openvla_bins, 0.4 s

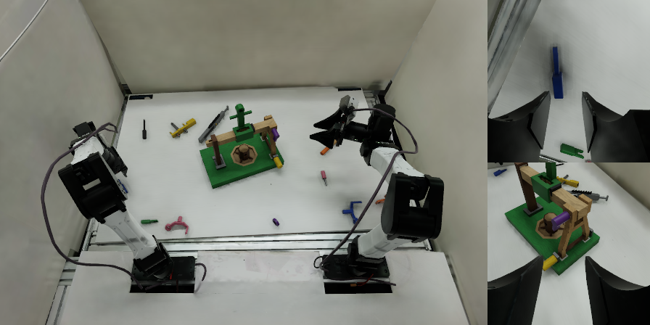R 233 -104 915, -92 -27 28, 38 -79 48, 46. L -463 50 1043, -14 30 94, 81 -52 29, 36. Camera 964, -3 -53 -85

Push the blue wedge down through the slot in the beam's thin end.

128 128 128 128 128 128 133 128 130 131 127 128 127 104
